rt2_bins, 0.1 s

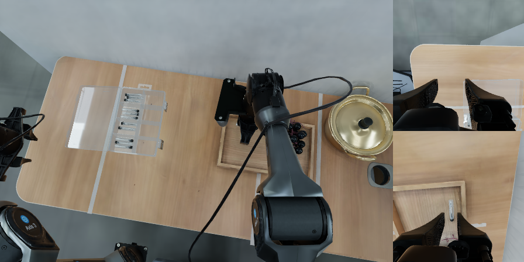R 409 -83 53, 1 0 -100, 100 -8 1, 24. L 224 446 107, 3 3 -100, 100 6 3, 49. Camera 165 8 750, 27 5 -96, 18 -98 0

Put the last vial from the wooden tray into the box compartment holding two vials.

0 128 128 124 128 128 129 203 128 128 128 128 128 128 126
